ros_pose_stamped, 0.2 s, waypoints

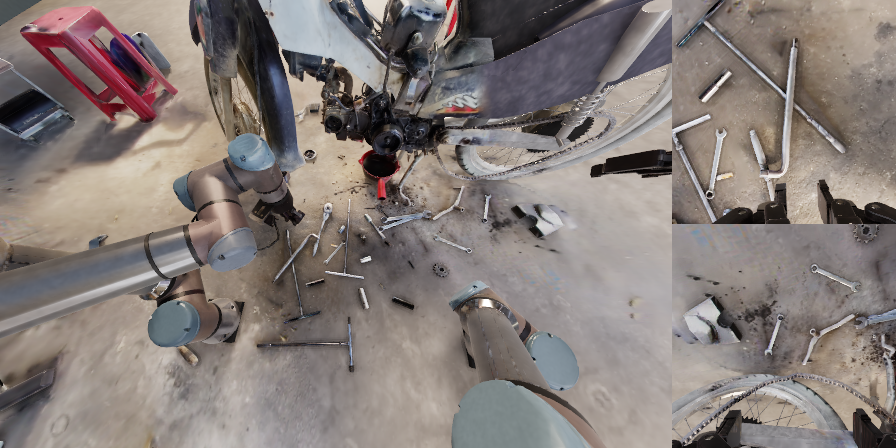R 374 -544 440, 49 -3 -87, 3 100 -2, 88. L 337 204 212, 0 0 -100, 42 91 0, 27. Camera 72 -2 782, 41 8 -91, 8 -100 -6
right_pose: {position: {x: 0.3738, y: -0.5440, z: 0.4395}, orientation: {x: 0.010, y: 0.968, z: -0.014, w: 0.252}}
right_gripper: {position: 0.0876}
left_pose: {position: {x: 0.3368, y: 0.2042, z: 0.2118}, orientation: {x: 0.215, y: 0.977, z: 0.001, w: 0.000}}
left_gripper: {position: 0.0274}

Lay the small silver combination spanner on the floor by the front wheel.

left_pose: {position: {x: 0.3214, y: 0.1033, z: 0.1363}, orientation: {x: 0.279, y: 0.960, z: 0.001, w: 0.000}}
left_gripper: {position: 0.0276}
